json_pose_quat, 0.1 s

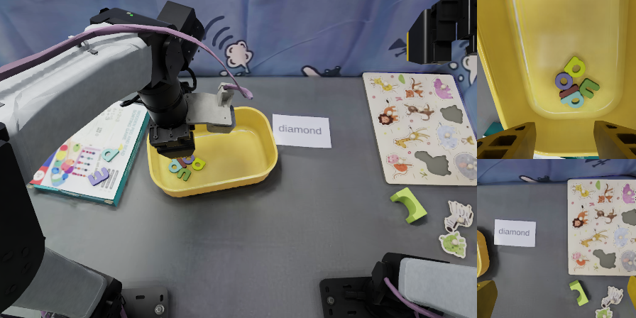R 273 -272 310, 47 0 -88, -1 -100 0, 94. L 276 103 107, 7 -8 -99, -100 -8 -6, 43. Camera -25 33 625, 44 -5 -90, -5 -100 3
{"right": {"position": [0.273, -0.272, 0.310], "rotation": [0.001, -0.970, 0.006, -0.241], "gripper": 0.094}, "left": {"position": [0.276, 0.103, 0.107], "rotation": [0.005, 0.731, -0.680, 0.052], "gripper": 0.043}}

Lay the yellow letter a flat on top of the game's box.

{"left": {"position": [0.267, 0.092, 0.095], "rotation": [0.021, 0.702, -0.712, 0.029]}}
